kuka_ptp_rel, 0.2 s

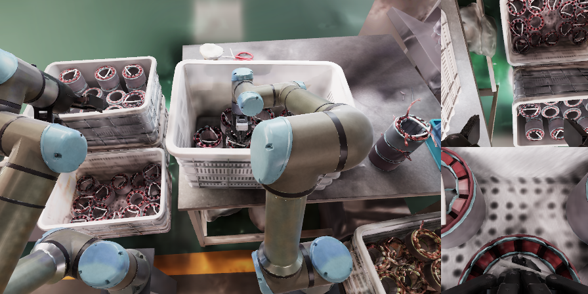R joints 98 -69 101 -104 -87 10, 466 -98 72, -34 1 -94, 3 100 0, 0. L joints 72 -126 111 -103 -83 -14, 374 362 430, 47 -1 -88, 3 100 0, 88. Camera -124 -23 982, 54 1 -84, -2 -100 -2

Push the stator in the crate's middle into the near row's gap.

R: PTP_REL {A1 0.26, A2 -1.31, A3 1.83, A4 -0.61, A5 0.08, A6 0.24}
